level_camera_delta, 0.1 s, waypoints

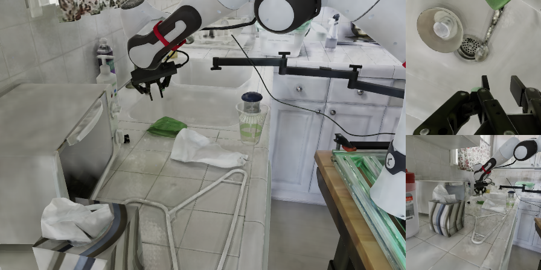R -163 419 1107, 8 92 38, -95 19 -26, 34. Camera 673, 0 46 89, 100 0 0

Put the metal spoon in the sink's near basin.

R502476483501502500500
